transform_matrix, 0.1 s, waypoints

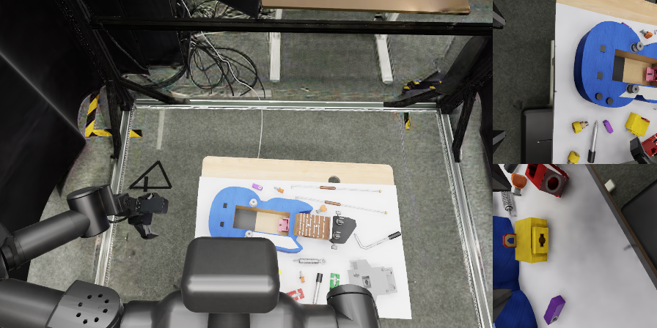R 109 -99 67, 52 -31 -79, 52 86 0, 103. L 300 260 191, 0 -42 -91, -100 0 0, 107. Camera 59 -16 1364, 36 -1 -93, 3 -100 2
right matrix: -0.680 0.515 0.522 0.109 0.411 0.857 -0.310 -0.099 -0.607 0.004 -0.794 0.067; gripper: 0.103
left matrix: 0.004 -1.000 -0.002 0.300 -0.906 -0.003 -0.423 0.260 0.423 0.004 -0.906 0.191; gripper: 0.107

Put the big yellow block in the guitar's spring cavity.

right matrix: -0.675 0.522 0.521 0.118 0.415 0.853 -0.316 -0.105 -0.610 0.003 -0.793 0.050; gripper: 0.084
left matrix: -0.003 -1.000 -0.004 0.300 -0.906 0.004 -0.423 0.260 0.423 0.002 -0.906 0.191
